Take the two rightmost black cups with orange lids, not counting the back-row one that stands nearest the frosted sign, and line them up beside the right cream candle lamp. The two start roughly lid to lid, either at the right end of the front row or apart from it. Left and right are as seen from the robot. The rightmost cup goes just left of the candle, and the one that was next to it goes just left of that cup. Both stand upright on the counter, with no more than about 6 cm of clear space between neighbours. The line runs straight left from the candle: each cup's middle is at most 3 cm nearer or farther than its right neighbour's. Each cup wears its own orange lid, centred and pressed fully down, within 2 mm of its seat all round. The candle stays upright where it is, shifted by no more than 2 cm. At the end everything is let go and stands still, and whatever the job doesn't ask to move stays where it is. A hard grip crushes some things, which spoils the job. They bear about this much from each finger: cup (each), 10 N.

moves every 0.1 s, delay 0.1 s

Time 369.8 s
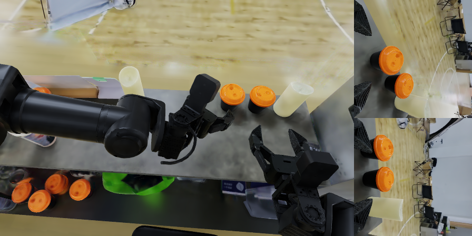C561 R573625316514527595599501486078e634593206 L536628336551553568580500440078e420571286

hold
hold
hold
hold
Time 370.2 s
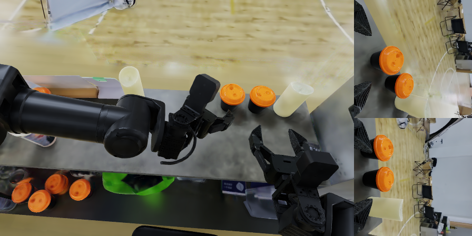C561 R573625316514527595599501486078e634593206 L536628336551553568580500440078e420571286

hold
hold
hold
hold
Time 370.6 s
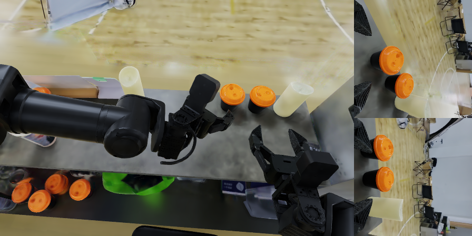C561 R573625316514527595599501486078e634593206 L536628336551553568580500440078e420570286

hold
hold
hold
hold
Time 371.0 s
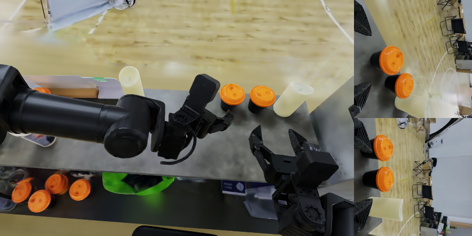C561 R573625316514527595599501486078e634593206 L536628336551553568580500440078e420570286

done
